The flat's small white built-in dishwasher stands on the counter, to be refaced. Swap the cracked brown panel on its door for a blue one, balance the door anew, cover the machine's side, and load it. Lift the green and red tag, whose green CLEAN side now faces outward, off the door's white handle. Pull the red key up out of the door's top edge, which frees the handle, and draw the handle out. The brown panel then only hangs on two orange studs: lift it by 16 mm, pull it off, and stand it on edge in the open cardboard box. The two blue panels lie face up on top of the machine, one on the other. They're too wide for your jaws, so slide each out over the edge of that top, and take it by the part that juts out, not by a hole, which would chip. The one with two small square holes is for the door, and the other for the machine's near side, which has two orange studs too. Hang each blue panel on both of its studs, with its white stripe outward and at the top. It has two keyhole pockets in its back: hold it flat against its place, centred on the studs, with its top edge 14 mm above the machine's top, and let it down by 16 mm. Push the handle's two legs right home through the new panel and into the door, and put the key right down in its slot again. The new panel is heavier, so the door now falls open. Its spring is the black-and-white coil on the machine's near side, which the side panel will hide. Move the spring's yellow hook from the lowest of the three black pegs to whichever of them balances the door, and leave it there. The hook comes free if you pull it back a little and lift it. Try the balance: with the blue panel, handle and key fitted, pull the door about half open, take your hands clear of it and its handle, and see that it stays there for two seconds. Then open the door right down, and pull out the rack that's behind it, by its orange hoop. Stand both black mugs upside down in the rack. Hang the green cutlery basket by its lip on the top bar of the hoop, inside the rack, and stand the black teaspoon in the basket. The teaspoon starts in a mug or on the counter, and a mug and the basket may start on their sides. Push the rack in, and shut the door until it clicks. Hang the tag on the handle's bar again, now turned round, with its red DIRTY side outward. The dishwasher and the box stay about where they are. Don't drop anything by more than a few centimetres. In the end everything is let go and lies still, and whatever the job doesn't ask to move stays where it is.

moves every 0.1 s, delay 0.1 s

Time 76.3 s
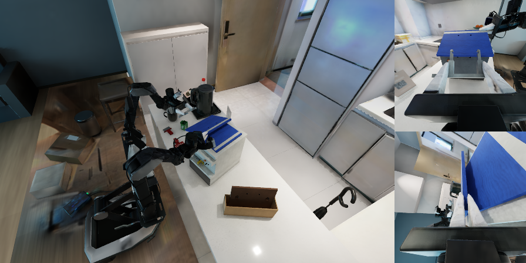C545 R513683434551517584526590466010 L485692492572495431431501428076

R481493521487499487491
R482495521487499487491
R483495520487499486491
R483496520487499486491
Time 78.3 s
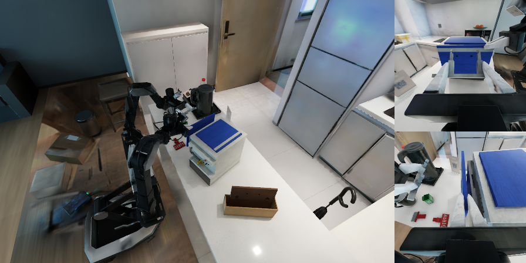C545 R491694457569536563566504425010 L485692492572495431431501428076

R500501502497500495491
R500498502
R501495501
R502493501
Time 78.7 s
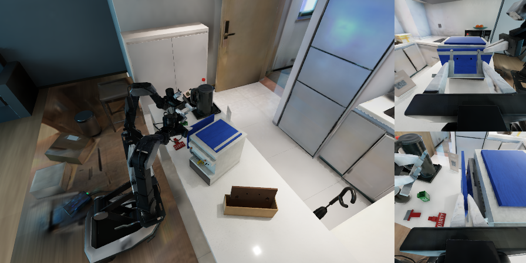C545 R491696458570537561566499425010 L485692492572495431431501428076

R502493500
R502493500
R502493500
R501494500
R501495500
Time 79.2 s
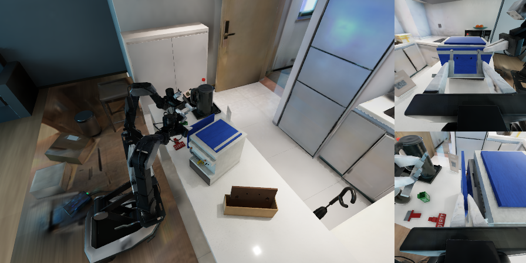C545 R491696458570536562566499425010 L485692492572495431431501428076

R501496500
R501498500
hold
hold
